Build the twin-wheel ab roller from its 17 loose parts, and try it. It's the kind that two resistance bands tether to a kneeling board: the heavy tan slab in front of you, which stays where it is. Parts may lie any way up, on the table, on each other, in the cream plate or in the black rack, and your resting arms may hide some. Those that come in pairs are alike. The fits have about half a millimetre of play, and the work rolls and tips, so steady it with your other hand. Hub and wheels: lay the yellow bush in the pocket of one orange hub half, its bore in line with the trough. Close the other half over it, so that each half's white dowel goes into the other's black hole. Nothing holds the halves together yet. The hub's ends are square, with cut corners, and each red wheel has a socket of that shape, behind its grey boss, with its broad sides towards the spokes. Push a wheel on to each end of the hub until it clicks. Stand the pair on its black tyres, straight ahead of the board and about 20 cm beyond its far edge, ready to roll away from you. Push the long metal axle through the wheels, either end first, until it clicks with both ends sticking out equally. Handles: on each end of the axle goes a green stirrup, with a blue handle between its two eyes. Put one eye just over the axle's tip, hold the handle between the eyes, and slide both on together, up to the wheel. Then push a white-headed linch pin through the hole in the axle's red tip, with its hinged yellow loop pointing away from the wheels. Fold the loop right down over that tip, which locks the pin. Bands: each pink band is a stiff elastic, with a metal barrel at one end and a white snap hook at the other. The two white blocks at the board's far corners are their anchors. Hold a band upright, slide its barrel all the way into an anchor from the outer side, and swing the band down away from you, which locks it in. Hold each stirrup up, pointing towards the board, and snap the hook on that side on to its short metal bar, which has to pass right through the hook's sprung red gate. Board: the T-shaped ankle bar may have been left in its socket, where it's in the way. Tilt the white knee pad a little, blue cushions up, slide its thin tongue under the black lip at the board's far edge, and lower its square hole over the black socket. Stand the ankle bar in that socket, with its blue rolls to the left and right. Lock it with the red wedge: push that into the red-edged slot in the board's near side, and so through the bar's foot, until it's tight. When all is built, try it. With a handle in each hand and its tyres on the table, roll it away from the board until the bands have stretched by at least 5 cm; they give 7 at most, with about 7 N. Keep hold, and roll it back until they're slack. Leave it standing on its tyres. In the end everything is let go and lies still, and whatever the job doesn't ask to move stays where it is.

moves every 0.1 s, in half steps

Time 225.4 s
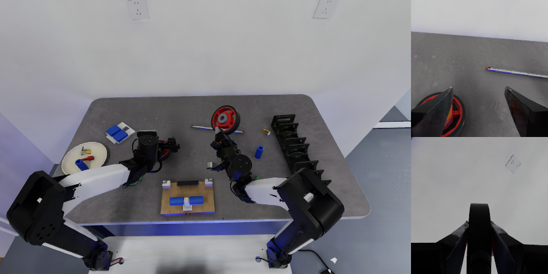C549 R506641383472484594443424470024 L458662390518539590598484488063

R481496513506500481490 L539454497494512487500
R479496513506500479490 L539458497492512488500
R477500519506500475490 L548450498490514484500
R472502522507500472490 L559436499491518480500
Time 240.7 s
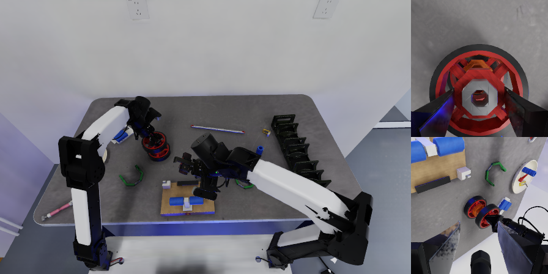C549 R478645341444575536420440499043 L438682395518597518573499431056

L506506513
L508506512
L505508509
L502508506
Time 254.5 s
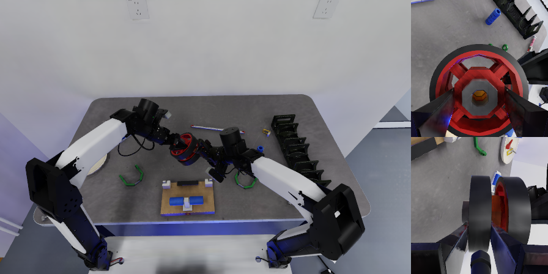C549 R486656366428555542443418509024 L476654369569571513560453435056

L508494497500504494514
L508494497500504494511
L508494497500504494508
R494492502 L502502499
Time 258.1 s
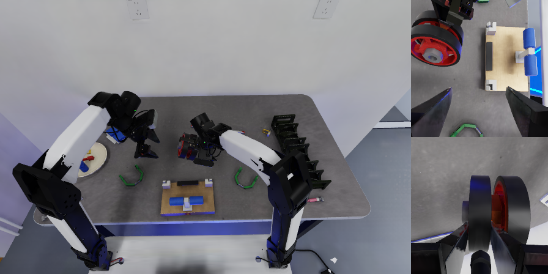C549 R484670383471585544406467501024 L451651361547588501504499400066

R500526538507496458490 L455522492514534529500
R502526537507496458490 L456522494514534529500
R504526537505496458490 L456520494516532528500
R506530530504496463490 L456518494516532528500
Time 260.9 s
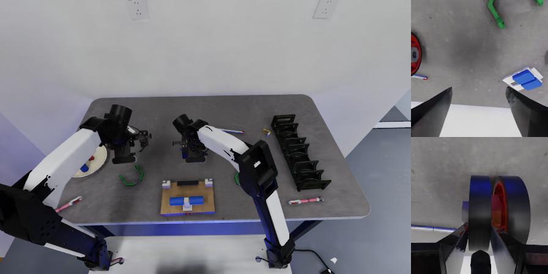C549 R482682393497589546400499496024 L425659381503587549400507493066

R511498502502502493490 L476510504503506514500
R511498502502502493490 L478510499499500511500
R511498502502500493490 L482508496499496509500
R511498502502500493490 L483508493497496510500
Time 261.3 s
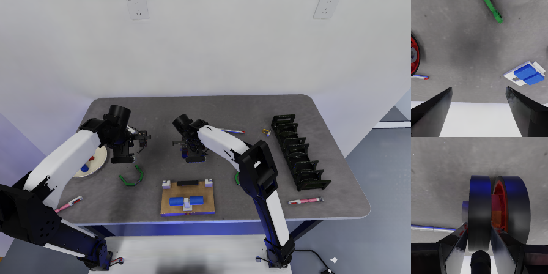C549 R482682393497589546400499496024 L424659382503586551400504498066

R511500502502500493490 L483510493497496510500
R511500502502502493490 L483510493496494508500
R511498502502502493490 L483508493496494508500
R511498502502500493490 L482508491496494508500
R511500502502500493490 L482510491496494508500
R511500502502500493490 L483510493496494508500
R511498502502502493490 L483510493494494508500
R511500502502502493490 L483510493494494508500
R511500502502500493490 L483510493496494508500
R511498502502500493490 L482510491496494508500
R511498502502500493490 L483510493496494508500
R511500502502502493490 L485510493496494508500
R511500502502502493490 L485512493496494508500
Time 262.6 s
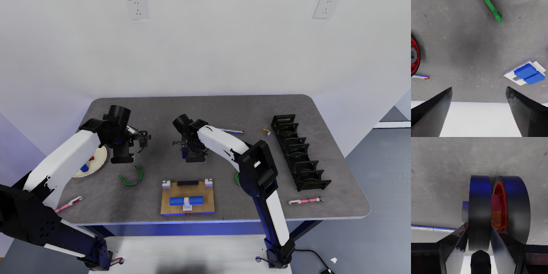C549 R482682393497589546400499496024 L424659382503586552400504498066

R511498502502500493490 L485512493496494508500
R511498502502500493490 L483510493494494508500
R511500502502500493490 L483508493496494508500
R511500502502502493490 L483510493496494508500
R511498502502502493490 L483510493496494508500
R511498502502500493490 L483510493496494508500
R511500502502500493490 L482510491494494508500
R511498502502500493490 L482510491494494508500
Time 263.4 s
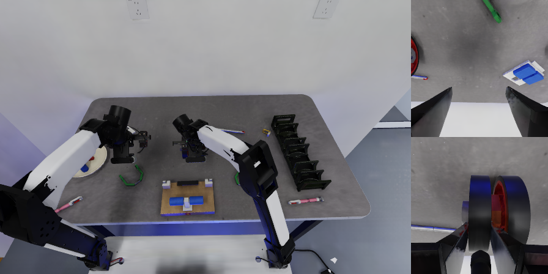C549 R482682393497589546400499496024 L424659382502586552400503498066

R511498502502502493490 L487508492496496506500
R511500501502502493490 L488508496498496505500
R511500502502500493490 L488508496498496505500
R511498502502500493490 L488506496498496505500
R511498502502500493490 L488506496498496505500
R511500502502502493490 L488506496498496505500
R511498502502502493490 L488506496498496505500
R511498502502500493490 L490506495498496505500
R511500502502500493490 L488506496498496505500
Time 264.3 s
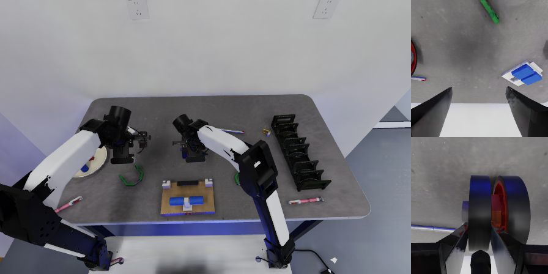C549 R482681393497589546400499496024 L423660382501586551400502497066

R511500502502500493490 L492506494
R511498502502502493490 L492506494
R511498502502502493490 L492504496
R511500502502500493490 L492504496
R511500502502500493490 L492504496
R511500502502500493490 L492504496
R511500501502502493490 L492504496
R511498502502502493490 L492504496
R511500502502500493490 L494504496
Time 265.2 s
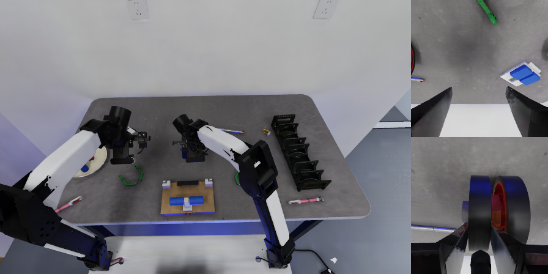C549 R482681393497589546400499496024 L423660382499586551400501497066

R511500502502500493490 L497502497
R511500502502500493490
R511498502502502493490
R511502502502500495490
R514506504
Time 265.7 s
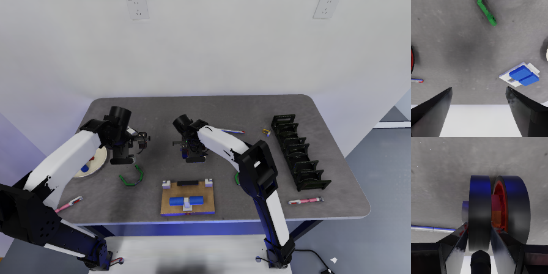C549 R482682393497589546400499496024 L422660381499586550400501496066

R512508504501500496490
R510504505
R508504504
R509506501
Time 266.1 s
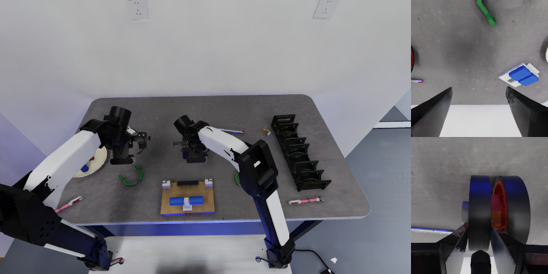C549 R482683393497588546400498497024 L422660381499586550400501496066

R509504501
R510504499
R510504499
R510504499
R510504499
R510504499
R510504499
R510504499
R510504499
R510504499
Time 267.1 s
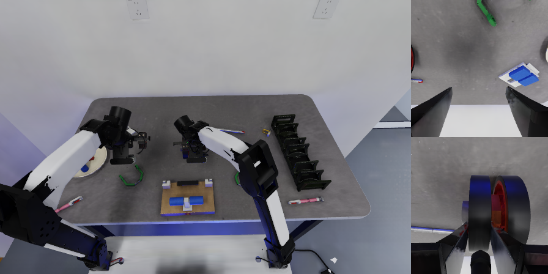C549 R482683393496588547400498496024 L422660381499586550400501496066

R510504499
R510504499
R508504499
R508504499
R508504499
R508502497
R508504497
R508504499
R506504498
R506504498
R508502497
R508502497
R504502499499500498490
R500500500
R500500500500500500514
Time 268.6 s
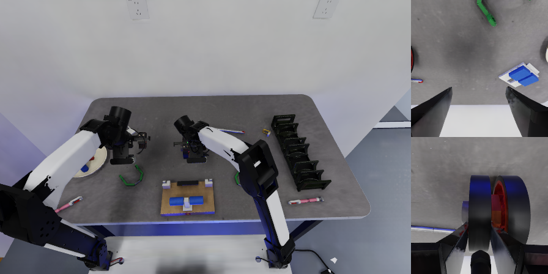C549 R482683393497588547400499496024 L422660381499586550400501496066

R502500499500500500513
R500500500500500500510
R502506495
R502508493
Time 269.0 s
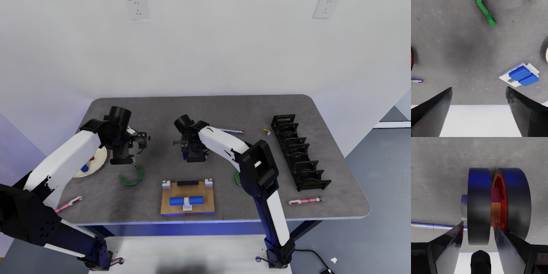C549 R482682395497587549400498497035 L422660381499586550400501496066

R502508493
R501508491
R502508493
R502508493
R501508491
R501508491
R502510493
R502510493
R501508491
R501508491
R501510491
R501510491
R501508491
R502508493
R503496484
R503484478
R505466466
R505456458493500498500
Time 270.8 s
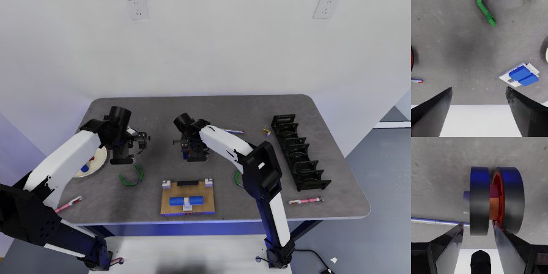C549 R482676392496587550400498496035 L422660381499586550400501496066

R512462468491508503500
R518474479488514508500
R527494497482522515505
R530506509479528520505
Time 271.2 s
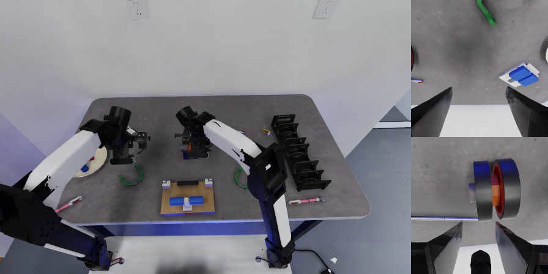C549 R486669392495588547401491507038 L422660381499586550400501496066

R530512515479532524500
R529522511477532525500
R525522511477530525500
R524520513477530525500
